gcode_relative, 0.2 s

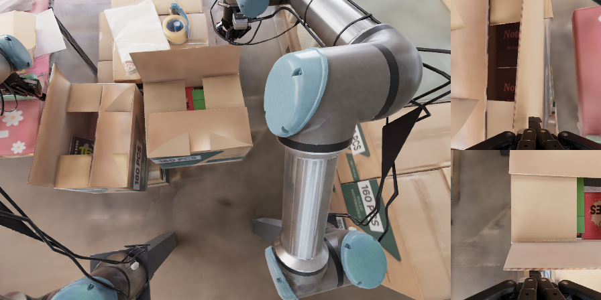R 749 -135 456, -8 0 -100, 0 100 0, 0. L 617 545 415, -3 -24 -97, 10 97 -24, 0. Camera 162 30 1156, 24 -11 -96, -15 -99 8

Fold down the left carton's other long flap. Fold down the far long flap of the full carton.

T1 G91 G1 X-12.1 Y-0.5 Z0.1 A0.0 B0.0 C0.0 S0.3
T2 G91 G1 X-0.3 Y-7.8 Z-1.6
